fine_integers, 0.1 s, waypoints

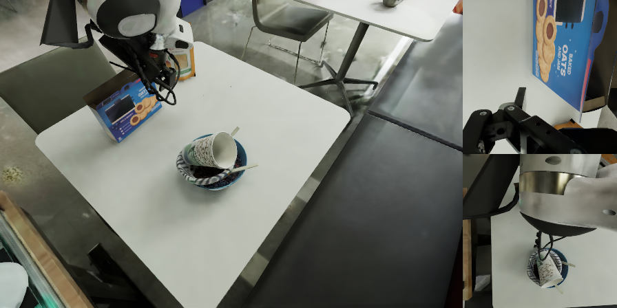R 581 150 141, -7 43 -90, -10 90 43, 87. Camera 303 -394 568, 43 36 -83, 63 -77 -1
58125,14997,14123,1794,-30172,-6834,8699

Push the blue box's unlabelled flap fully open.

58801,14108,15032,1458,-31057,-3274,8844
